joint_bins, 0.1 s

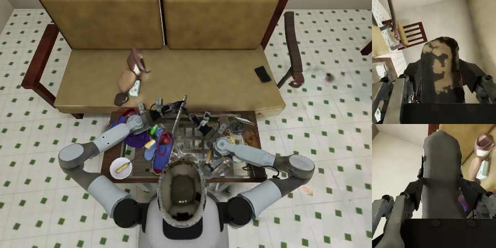R joints -157 -28 107 123 151 24 -18, 520 -2 223, 69 71 14, 32 -12 -94, 54. L joints 149 37 -100 -94 -154 18 42, 552 -4 232, 31 -93 22, -32 12 94, 55. Camera -17 -4 1147, 43 -1 -90, -1 -100 1

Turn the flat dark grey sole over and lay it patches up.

128 128 128 128 127 127 128 104 128 128 128 127 128 128 128 96
